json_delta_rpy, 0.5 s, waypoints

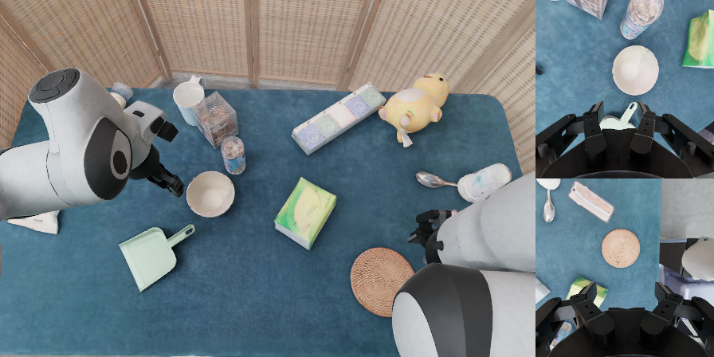R 326 -247 296, -2 -1 -100, -100 -1 2, 85. L 485 216 157, -4 -19 -98, -43 -88 19, 51. Camera 246 -8 838, 37 1 -93, 7 -100 1

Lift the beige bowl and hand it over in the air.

{"left": {"position": {"x": 29.5, "y": -7.5, "z": -26.8}, "rotation": {"roll": -1.7, "pitch": 3.0, "yaw": 10.1}}}
